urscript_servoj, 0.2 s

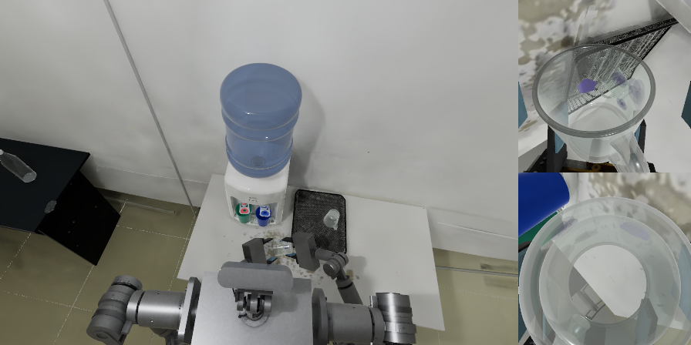R joints 100 -95 60 105 26 -73 -92, 342 -122 120, 35 67 -65, -68 -29 -67, 66. L joints -68 -110 153 -97 39 45 -148, 326 -47 119, 60 -61 -53, 77 26 58, 82. Camera -104 -18 1386, 55 3 -83, 7 -100 0
servoj([1.7474, -1.6634, 1.0469, 1.8239, 0.4470, -1.2677, -1.6035]) # right
rq_move(49) # right
servoj([-1.1910, -1.9225, 2.6647, -1.6919, 0.6827, 0.7849, -2.5913]) # left
rq_move(0) # left

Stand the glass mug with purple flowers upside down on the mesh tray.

servoj([1.7679, -1.6304, 1.0532, 1.8427, 0.4795, -1.2780, -1.5946]) # right
rq_move(71) # right
servoj([-1.1902, -1.9086, 2.6940, -1.7560, 0.6678, 0.8491, -2.5709]) # left
